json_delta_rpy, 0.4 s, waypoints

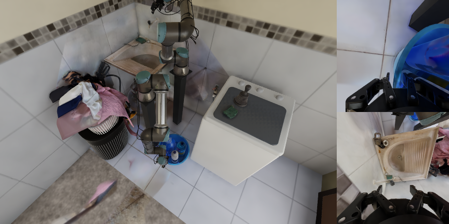R 379 -287 428, 49 0 -87, -3 100 -1, 88. L -325 323 -800, 9 -32 -94, 29 -90 33, 46. Camera -784 774 1001, 42 -44 -79, -72 -69 0

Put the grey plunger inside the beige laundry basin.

{"left": {"position": {"x": 1.1, "y": -2.6, "z": -5.8}, "rotation": {"roll": -0.1, "pitch": 0.0, "yaw": -0.1}, "grip": 0.53}}
